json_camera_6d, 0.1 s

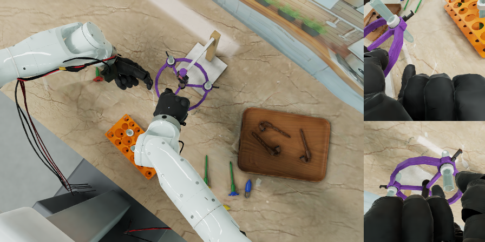R -42 -41 1139, -27 4 96, -61 76 -21, 26, tips -28 -116 187, -10 -154 199, -24 -119 109, -11 -114 98, 0 -120 88. L -103 -112 1203, 80 60 -6, -6 17 98, 30, tips -44 132 201, -34 164 195, -32 128 106, -16 126 95, -5 130 83. Camera 1292, 0 -11 -99
{"right": {"position": [-0.042, -0.041, 1.139], "rotation": [0.744, 0.643, 0.183, -0.611, 0.765, -0.206], "gripper": 0.026, "thumb": [-0.028, -0.116, 0.187], "index": [-0.010, -0.154, 0.199], "middle": [-0.024, -0.119, 0.109], "ring": [-0.011, -0.114, 0.098], "little": [0.000, -0.120, 0.088]}, "left": {"position": [-0.103, -0.112, 1.203], "rotation": [-0.597, 0.785, -0.167, -0.056, 0.167, 0.984], "gripper": 0.030, "thumb": [-0.044, 0.132, 0.201], "index": [-0.034, 0.164, 0.195], "middle": [-0.032, 0.128, 0.106], "ring": [-0.016, 0.126, 0.095], "little": [-0.005, 0.130, 0.083]}}

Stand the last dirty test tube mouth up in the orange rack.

{"right": {"position": [-0.048, -0.046, 1.108], "rotation": [0.735, 0.656, 0.173, -0.622, 0.753, -0.213], "gripper": 0.028, "thumb": [-0.028, -0.117, 0.187], "index": [-0.010, -0.154, 0.199], "middle": [-0.024, -0.119, 0.109], "ring": [-0.011, -0.114, 0.098], "little": [0.000, -0.120, 0.088]}, "left": {"position": [-0.119, -0.127, 1.205], "rotation": [-0.541, 0.824, -0.167, -0.059, 0.161, 0.985], "gripper": 0.032, "thumb": [-0.044, 0.133, 0.201], "index": [-0.034, 0.164, 0.195], "middle": [-0.032, 0.128, 0.106], "ring": [-0.016, 0.126, 0.095], "little": [-0.005, 0.130, 0.083]}}
